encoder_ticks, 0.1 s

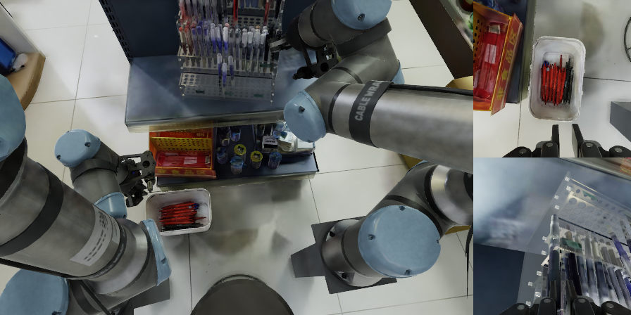R joints -59 -80 -137 -16 79 194, 501 -212 746, 59 14 -79, -24 97 0, 13. L joints -73 -97 -162 -11 85 104, 261 221 488, 3 -9 -100, -100 -6 -2, 16. Camera -21 -15 1250, 41 -6 -91, -15 -99 0
1382,1137,487,1863,2948,4257,13,1220,945,200,1926,3010,3230,16

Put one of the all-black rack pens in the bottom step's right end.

1379,1125,499,1863,2950,4254,14,1221,944,201,1926,3011,3227,16
